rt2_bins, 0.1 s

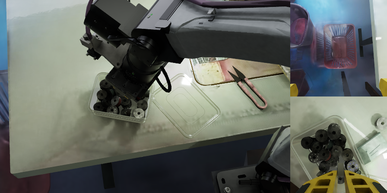R 216 -83 75, 19 20 -96, 70 -71 -1, 8. L 270 353 307, 43 -1 -90, -1 -100 0, 94. Camera -110 -56 717, 41 -7 -91, -18 -98 0

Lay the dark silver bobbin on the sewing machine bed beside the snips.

0 128 128 128 128 128 128 243 128 128 128 128 128 128 0
